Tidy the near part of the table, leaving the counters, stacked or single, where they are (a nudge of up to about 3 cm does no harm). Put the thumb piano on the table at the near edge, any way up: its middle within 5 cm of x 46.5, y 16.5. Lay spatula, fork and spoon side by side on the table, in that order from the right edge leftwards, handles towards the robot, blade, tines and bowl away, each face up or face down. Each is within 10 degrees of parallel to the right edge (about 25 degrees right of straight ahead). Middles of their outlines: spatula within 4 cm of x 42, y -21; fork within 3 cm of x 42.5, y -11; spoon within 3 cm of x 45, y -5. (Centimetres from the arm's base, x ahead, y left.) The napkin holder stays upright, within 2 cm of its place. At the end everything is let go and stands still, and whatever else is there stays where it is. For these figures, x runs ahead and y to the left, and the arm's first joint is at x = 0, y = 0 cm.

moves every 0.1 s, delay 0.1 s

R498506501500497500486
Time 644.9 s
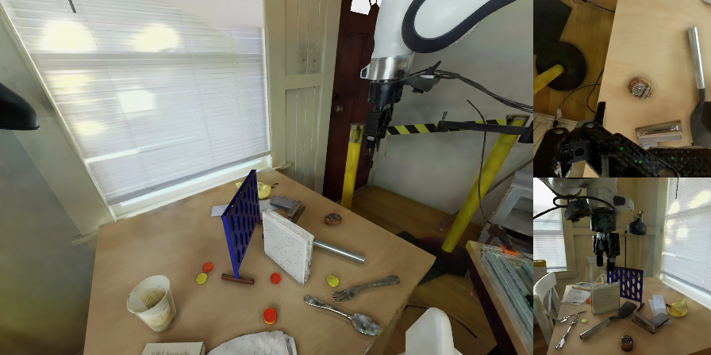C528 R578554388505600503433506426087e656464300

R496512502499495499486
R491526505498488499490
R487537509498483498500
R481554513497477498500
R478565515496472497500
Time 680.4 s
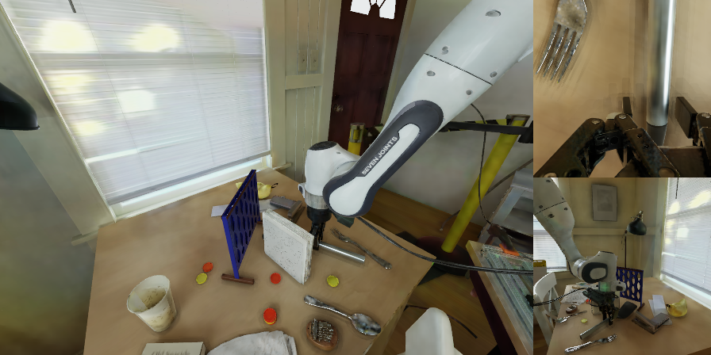C528 R537633369503600501454502411046e606486323

R494501499500500503500
R494501499500500503460
R495501498500500503460
R496502498499500502460
R498502498499500502468
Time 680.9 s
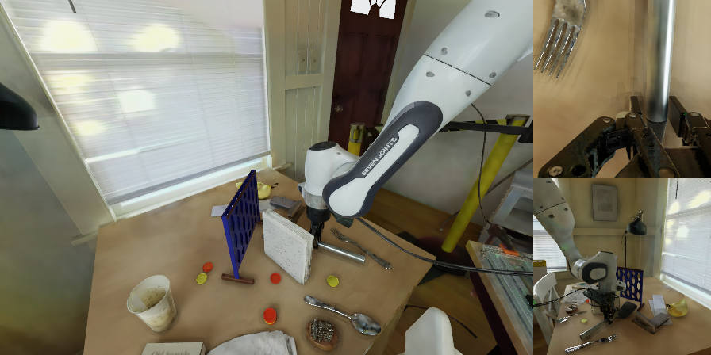C528 R535633370502600501454502411026e606486323

R500501498499500501479
R501501499499500501480
R502493499499500501480
R502485499499499500480
R506471500
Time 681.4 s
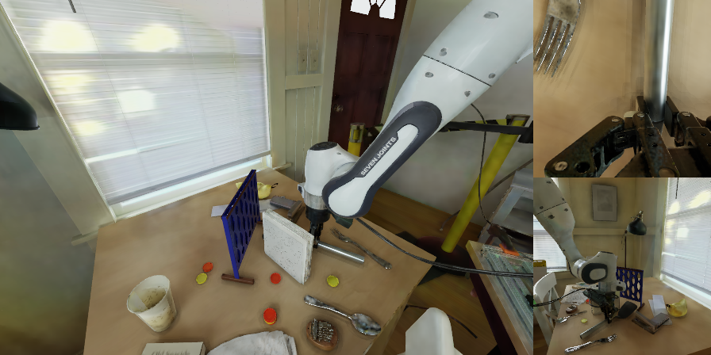C528 R535633369500600501453501412020e606486324

R510457501
R515454501
R520457500
R520469498
R518480496
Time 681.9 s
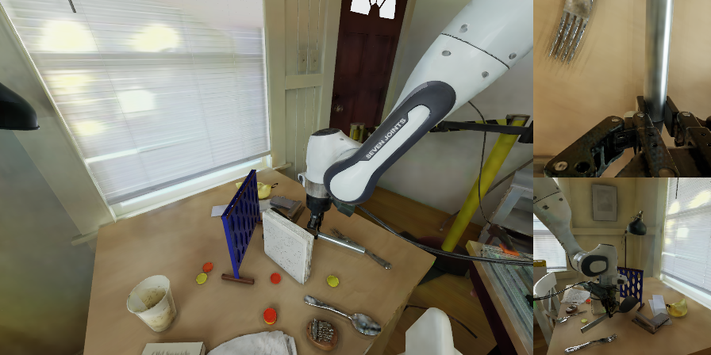C528 R535623371499600501453500412020e610482322

R515488495
R513491496
R509492498
R506493500
R503495501
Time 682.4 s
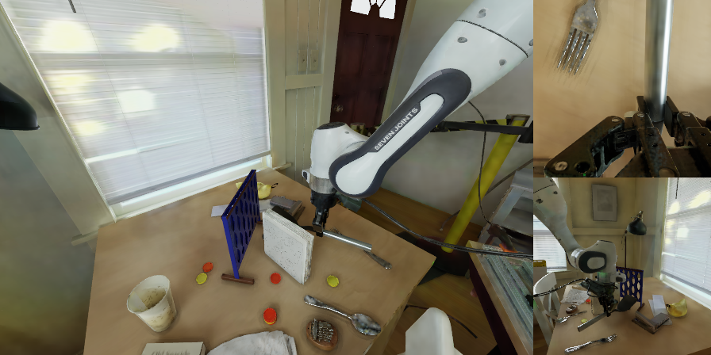C528 R538620370500600499454500411020e614479321

R502498502
hold
R500502501
R499502500
R498502500
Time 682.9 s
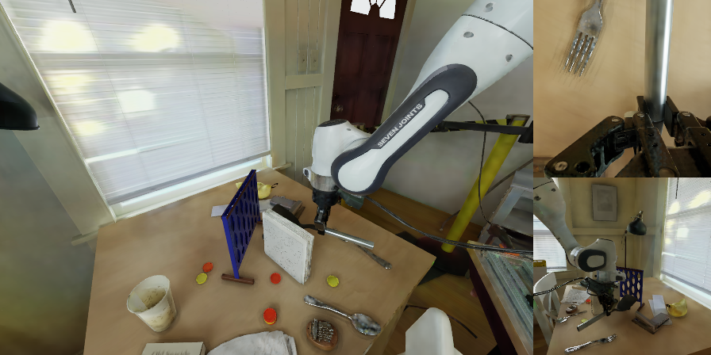C528 R539619370501600500454500411020e615479320

R498501500
R498501500
R498501501
R498501501
R498501501
R498501501
R501495502
R504489502500502501490
R518485505500503501490
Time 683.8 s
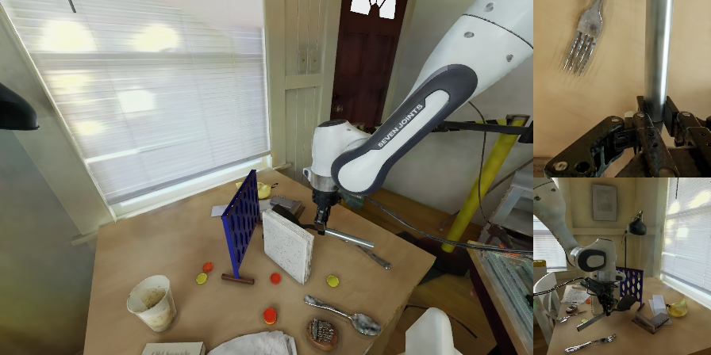C528 R539619370501600500454500411020e615478320

R532480507500505500490
R554484510500508500490
R570488512500511500490
R581496515500517501490
R584503518500523502490
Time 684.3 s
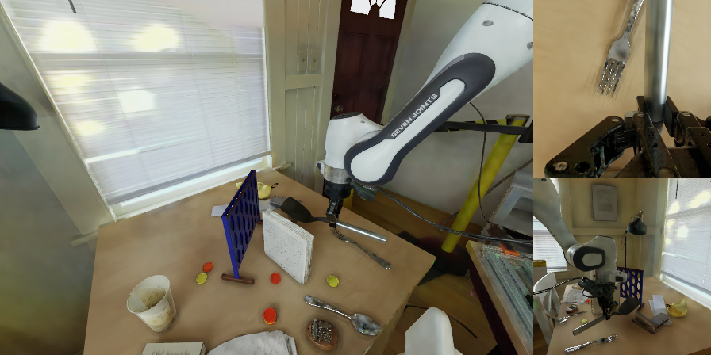C528 R553616375502600500447501415020e621475319

R577511519501526502490
R568517518501528502490
R547524512501523503490
R530529507501517503490
R513530502500510503490
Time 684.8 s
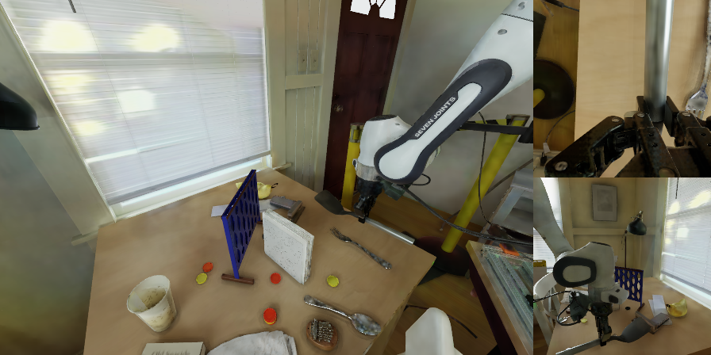C528 R580621384503600500425502434020e629472321

R504531501500506502490
R499528501500504502490
R497524502501502502490
R496516503
R496509503
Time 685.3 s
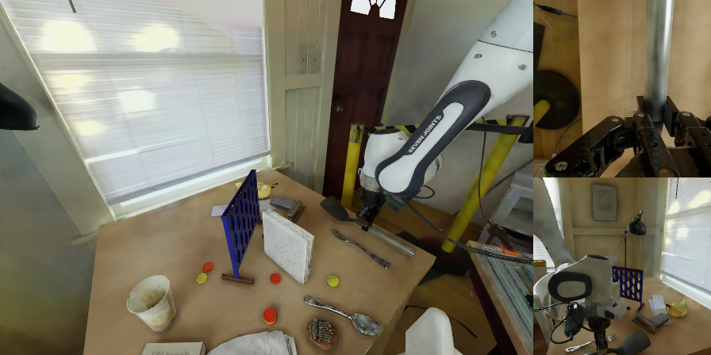C528 R583631383503600500421502439020e624475325

R495505504
R495502504500501503490
R495502504500501503526
R495502504500501503526
R497502503500500502526
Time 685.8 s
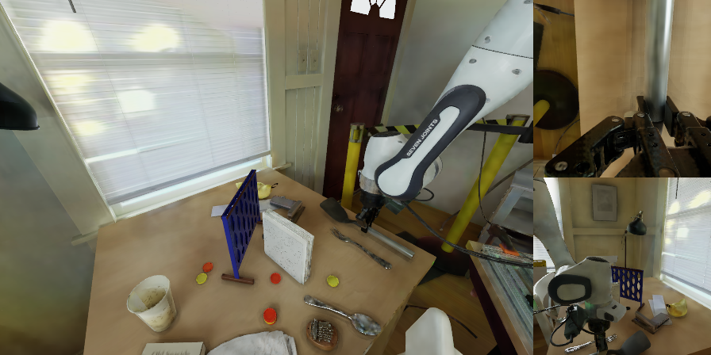C528 R583632383502600500420502440024e623476326

R498502502500500501517
R499503501500500500507
R499502500
hold
hold
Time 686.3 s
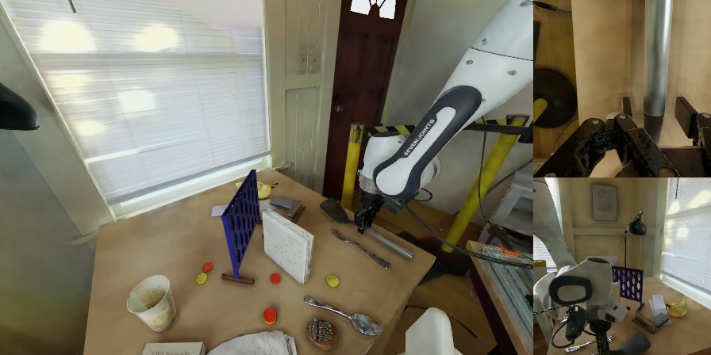C528 R582632384501600500420501440046e623477326

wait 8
R501492500
R501485500
R500476498
R500469496
R495469484499498499500
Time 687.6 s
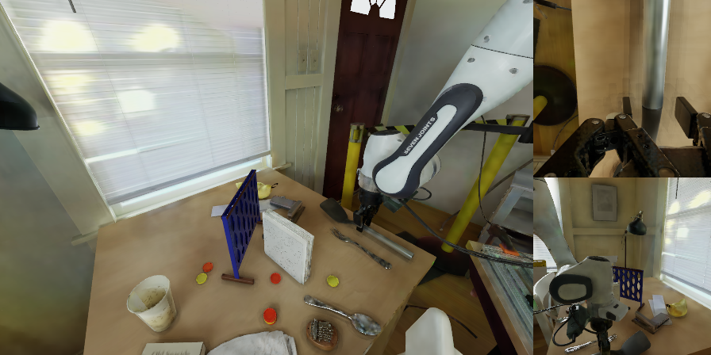C528 R581630385500600501420500440046e624476325

R490471472499496499500
R480475454499493498500
R474478440498491498500
R467479429498490498487
R463480424499489498487
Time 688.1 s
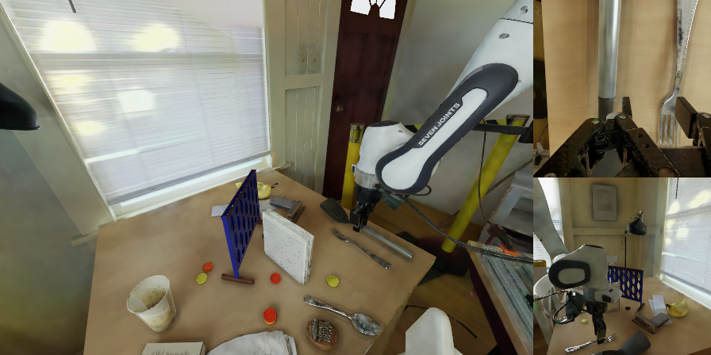C528 R571622374499600501425500434044e627472318

R463480422499488498491
R464482423499488498500
R464483425499488497500
R465484427500488497500
R464485431500488497500
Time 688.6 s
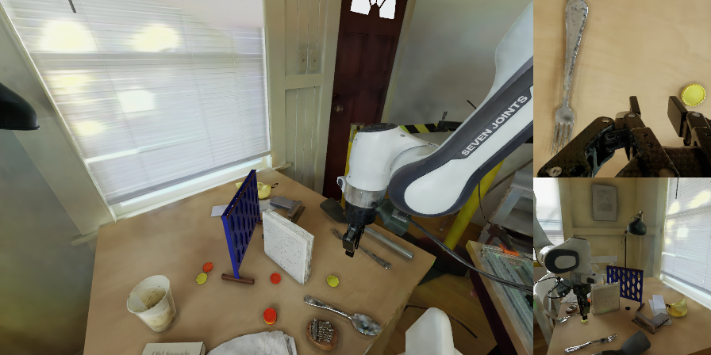C528 R553617345499600499437499422033e628470309

R463485434501489497500
R468487445501490497500
R473490455501492497500
R481494470501494496500
R487497480501496496500
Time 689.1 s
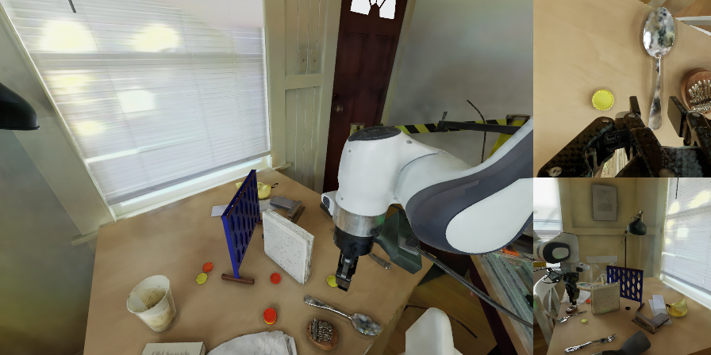C528 R539612320499600498449498414033e626469304

R493500491501498496500
R498501497501499497500
R501502501502500497500
R503502502502500497500
R503501502502500497500
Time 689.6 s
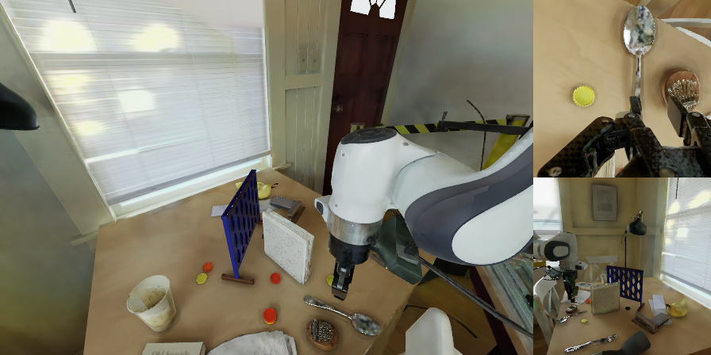C528 R536612316500600498452498412033e624470303

R503501501501501497500
R502500501
hold
hold
hold
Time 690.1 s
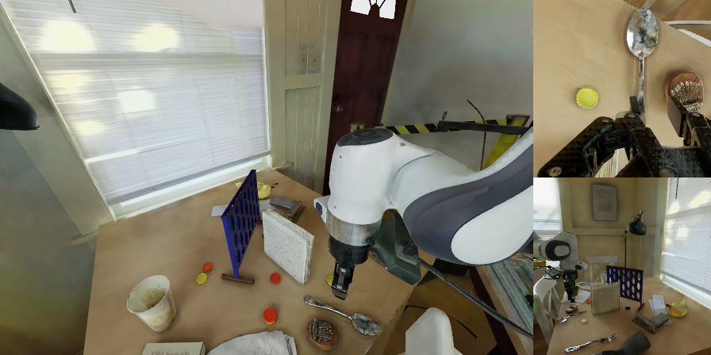C528 R537612317502600499451500413033e624470303

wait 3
R498506500500499500500
R497513500
R496528500500498500500
R496540500
R495548500
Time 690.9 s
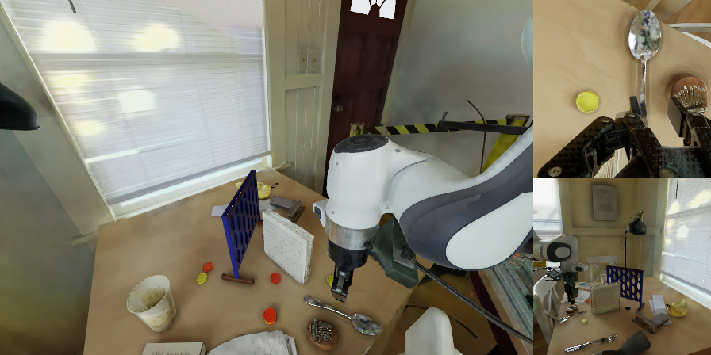C528 R537615317504600499452501412033e621472304

R496550500
R496543501
R497534501
R497524502
R497516503501500503500
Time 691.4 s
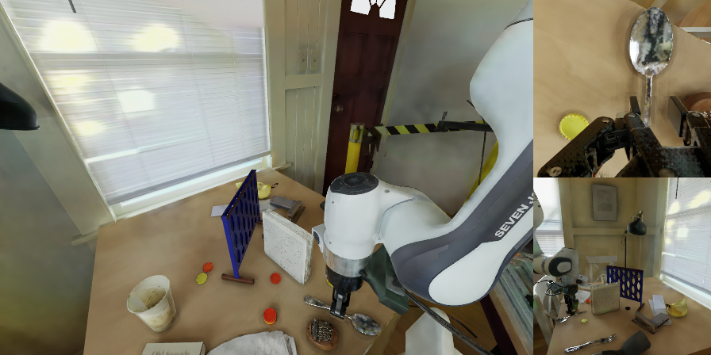C528 R538631316505600498453501412033e610478306

R497509504501500503500
R497504504501500503500
R497501505501500503500
R497500505501500503500
R497500505501500503467
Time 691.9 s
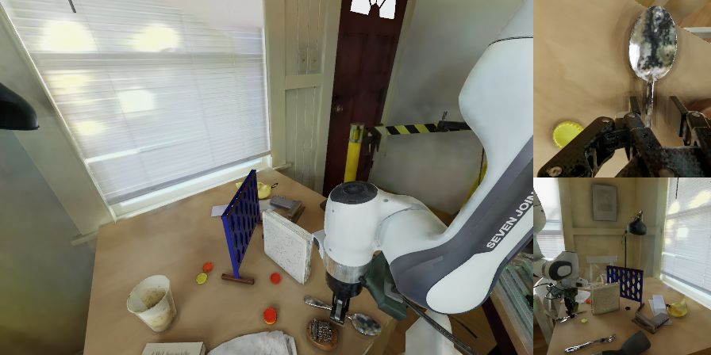C528 R538634315505600498453501412033e608480307

R497500505501500503467
R499500504501500502471
R501501502501500501481
R502501500501500500491
R502501499500500500491
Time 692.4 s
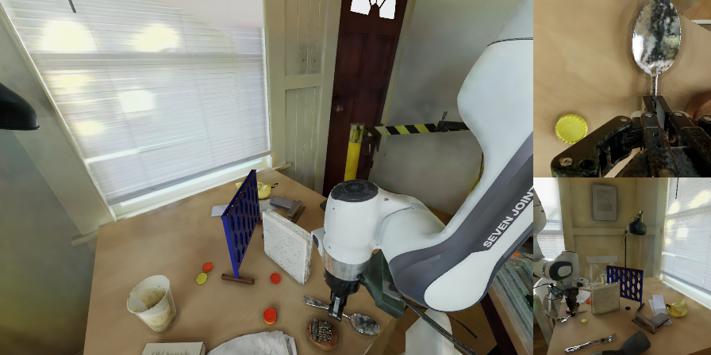C528 R537634317503600499453500412008e608480307

R503501499500500500491
R503501499
R503501499
R503501499
R503501499
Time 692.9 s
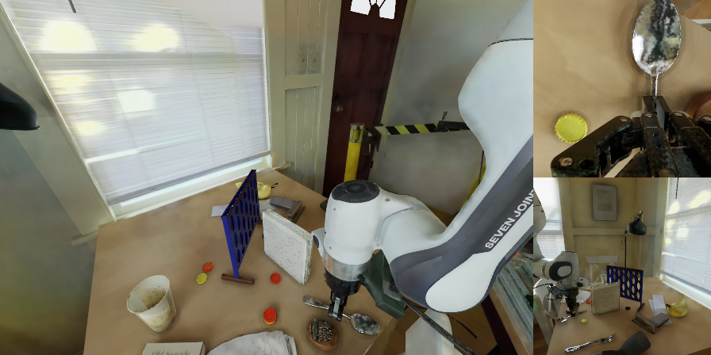C528 R537634317502600499453501412008e608479307

R503493499
R502485499
R498470497
R494456495
R491453493
R489456491
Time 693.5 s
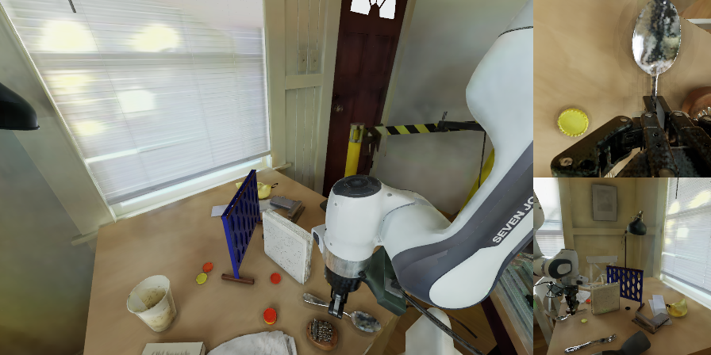C528 R536630317502600500453501412008e610478306

R491468491
R494480493
R496487495
R497491496
R497491497
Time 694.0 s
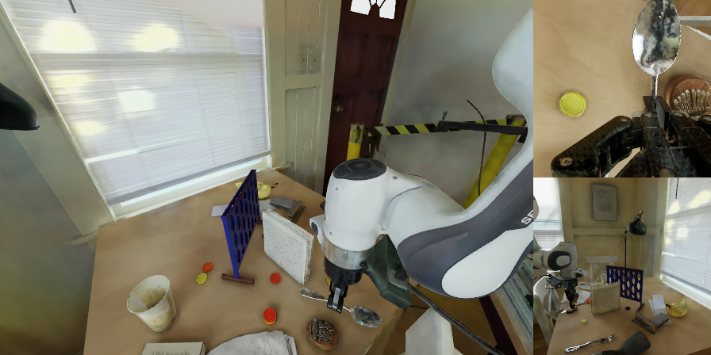C528 R534623315501600501454501411008e615475304

R497491497
R496491497
R497492498
R498495499
R500498501
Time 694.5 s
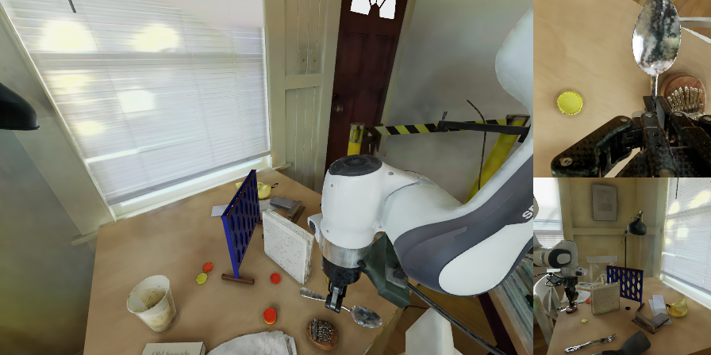C528 R533621314503600500453501412008e616474304

hold
R501501502
R501502501
hold
hold
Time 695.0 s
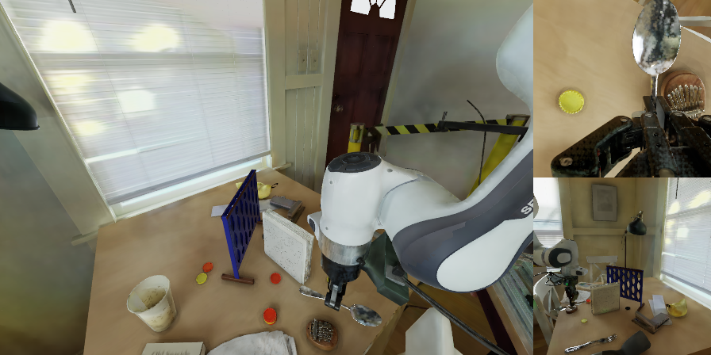C528 R533620314503600499452501412008e616474304

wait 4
R503501504500493500491
R506501507500486500491
R510500513500474500491
R514498518500465500491
R517496522501459501491
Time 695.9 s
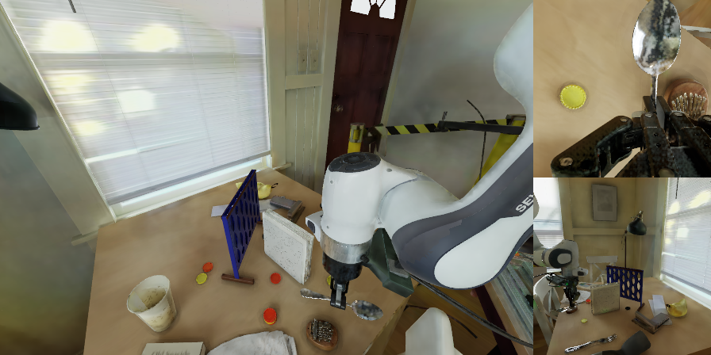C528 R535621316503600499468500405008e617474305

R518494525501456501491
R519493525502454502491
R518492524502453502491
R518492524502452503491
R517493523501452503491
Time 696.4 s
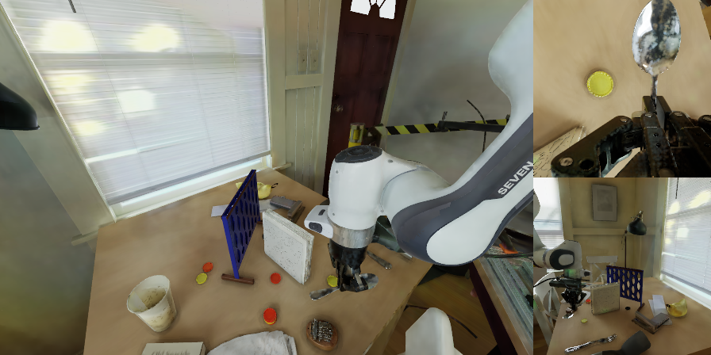C528 R542621325505600499524498403008e620473308

R517493524501452503491
R517493525502452503491
R516494525502452503491
R516494524502453503491
R515494524502453503491
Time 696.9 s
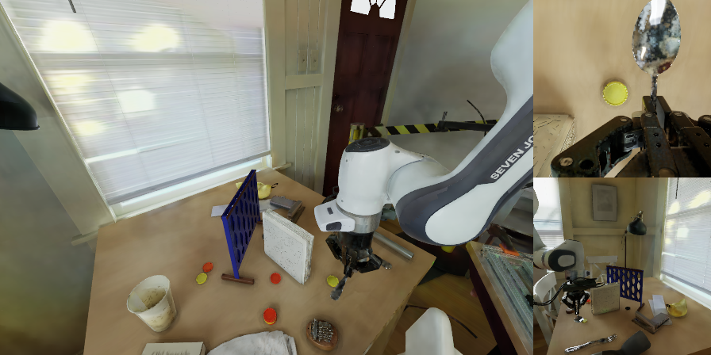C528 R549620334504600500575497434008e624471310

R514494524502452503491
R513495525502452504491
R513495526502452504491
R512497526502452503491
R510498527502452503491
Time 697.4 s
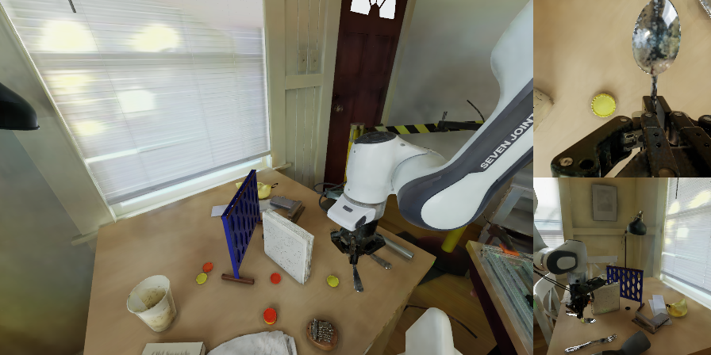C528 R555620343502600500599498489008e627471313

R508501527502452503491
R506505528502453503491
R504515525502458503491
R502525522502463503491
R498532514501476502491
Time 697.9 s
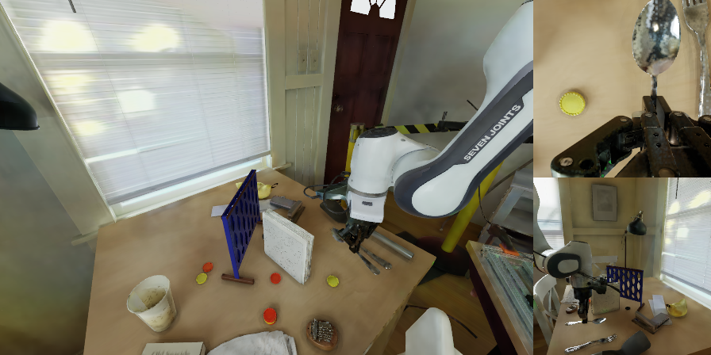C528 R559621353500600501589499545008e628471316

R496535508501486502491
R493531504501493502491
R491527505501497502491
R491517507
R490510507
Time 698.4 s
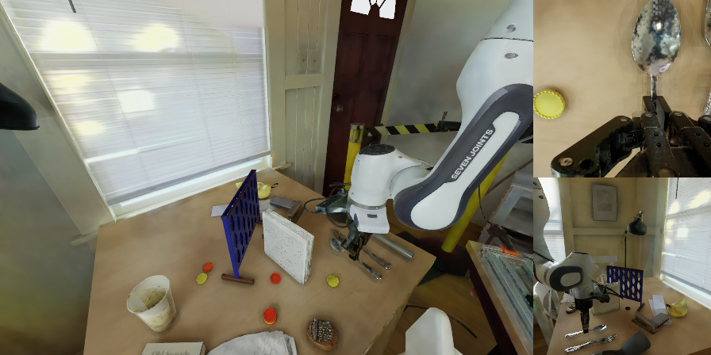C528 R561632354500600500581500558008e624475323

R490505507
R491502506502499502491
R492502506503499502535
R493502505502499502535
R494503504502500501534
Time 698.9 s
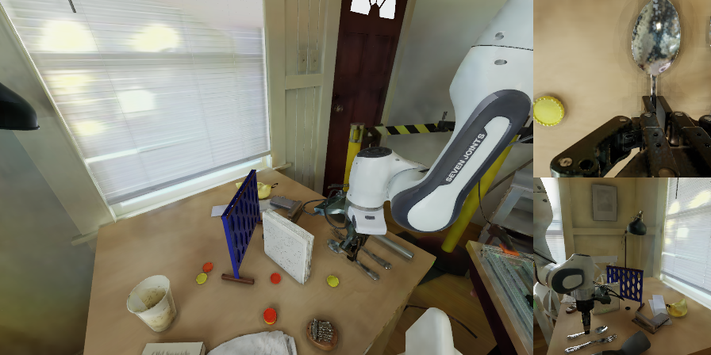C528 R560633355499600500581501559014e622477325

R496503502501501501524
R497502500501501500514
hold
hold
hold
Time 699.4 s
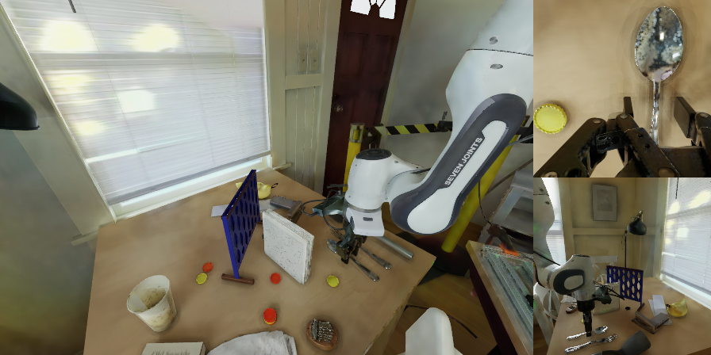C528 R558634356498600502581500559044e621477325

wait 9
R501492500
R501486500
R502470500
R505456499
R511438499498500499540
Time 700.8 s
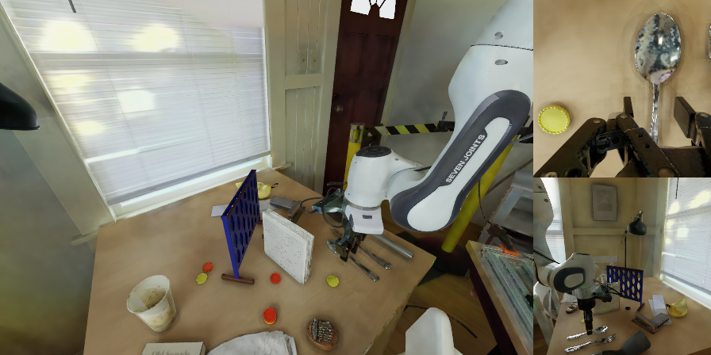C528 R557631357498600503581500558044e623476323

R518425500498499499540
R525419501498499499540
R530417500498498499530
R529428497498498499520
R527438495498498499511
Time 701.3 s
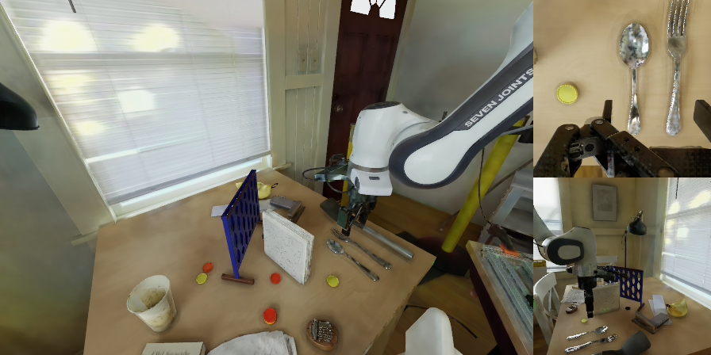C528 R560605360499600501582500558081e637467309

R522457494
R518471494497499499500
R514485494497499500500
R510494494497499500500
R508499494497499500500
